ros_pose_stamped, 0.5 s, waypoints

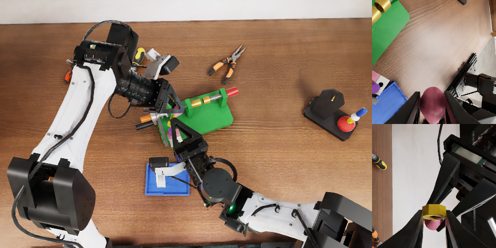R 290 56 223, 89 46 3, -2 -3 100, 21. L 331 52 227, -11 -73 -68, -35 -61 71, 22. Camera 39 34 883, 36 0 -93, -2 -100 -1
right_pose: {position: {x: 0.2904, y: 0.0556, z: 0.2227}, orientation: {x: 0.368, y: 0.592, z: 0.614, w: 0.369}}
right_gripper: {position: 0.0213}
left_pose: {position: {x: 0.3311, y: 0.0519, z: 0.2272}, orientation: {x: 0.897, y: -0.186, z: 0.020, w: 0.400}}
left_gripper: {position: 0.0224}

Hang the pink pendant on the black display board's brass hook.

right_pose: {position: {x: 0.2997, y: 0.0420, z: 0.2239}, orientation: {x: 0.388, y: 0.579, z: 0.601, w: 0.391}}
right_gripper: {position: 0.0085}
left_pose: {position: {x: 0.3243, y: 0.0529, z: 0.2248}, orientation: {x: 0.900, y: -0.185, z: 0.007, w: 0.395}}
left_gripper: {position: 0.0082}
